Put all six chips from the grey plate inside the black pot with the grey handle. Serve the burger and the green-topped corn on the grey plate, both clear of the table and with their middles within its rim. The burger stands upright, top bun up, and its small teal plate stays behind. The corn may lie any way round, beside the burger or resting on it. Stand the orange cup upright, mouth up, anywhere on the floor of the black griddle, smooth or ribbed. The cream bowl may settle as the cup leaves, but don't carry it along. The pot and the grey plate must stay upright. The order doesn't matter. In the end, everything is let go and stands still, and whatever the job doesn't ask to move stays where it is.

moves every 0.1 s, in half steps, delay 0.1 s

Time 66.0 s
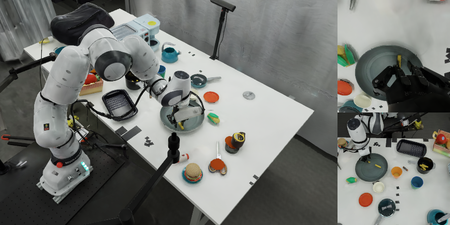C548 R511776476499600500408499462034e445627431

R511510505
R508502504
R507494503
R503494500
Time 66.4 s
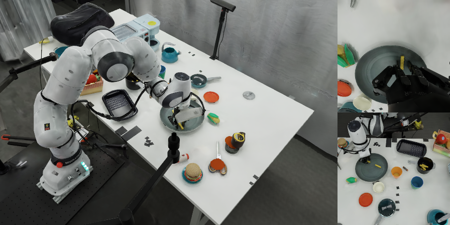C548 R512778477500600500408500461034e446629432

R499496498
R496496498
R496498498
R496498498
R496498498
R496498498
R496498498
R496498498
R496498498
R496498498500500503466
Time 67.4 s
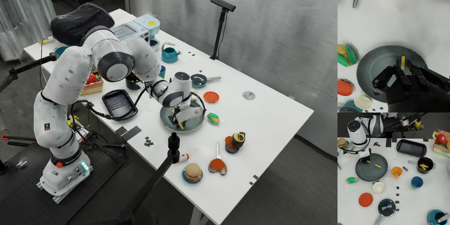C548 R513778477500600500408501461034e446629432

R496498498500500503466
R496498498500500503469
R497496500500500500479
R497496500500500500488
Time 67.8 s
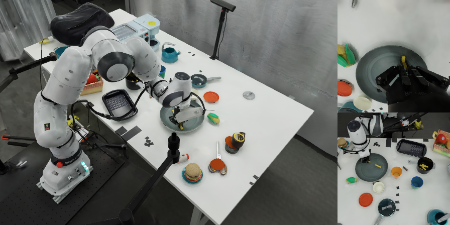C548 R512778477500600500408500461011e446629432

R498496501500500500489
R498496501500500500489
R498496501
R498496501
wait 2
R497462502
R495428503
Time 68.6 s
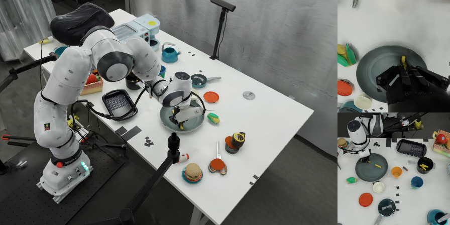C548 R512777477500600500408500461011e444627432

R482392520
R467368533
R451384549
R440410557
